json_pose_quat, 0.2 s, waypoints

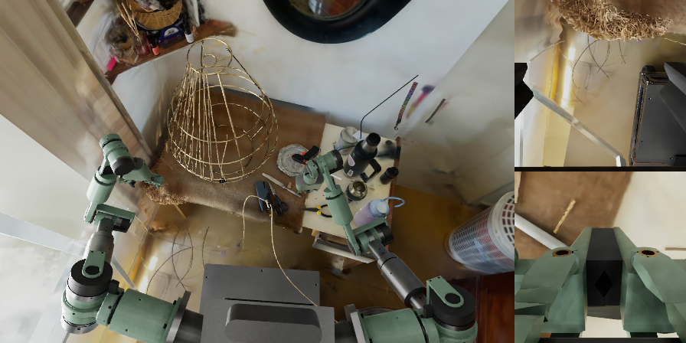R 477 -158 50, 13 -11 -98, 15 -98 13, 0. L 405 450 185, -2 0 -100, 2 -100 0, 75. Camera 25 39 1338, 37 1 -93, 7 -100 2
{"right": {"position": [0.477, -0.158, 0.050], "rotation": [0.061, 0.993, 0.078, 0.062], "gripper": 0.000}, "left": {"position": [0.405, 0.450, 0.185], "rotation": [0.000, 1.000, 0.009, -0.010], "gripper": 0.075}}

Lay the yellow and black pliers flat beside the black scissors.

{"right": {"position": [0.474, -0.161, 0.052], "rotation": [0.062, 0.989, 0.119, 0.055]}, "left": {"rotation": [0.000, 1.000, 0.009, -0.011]}}
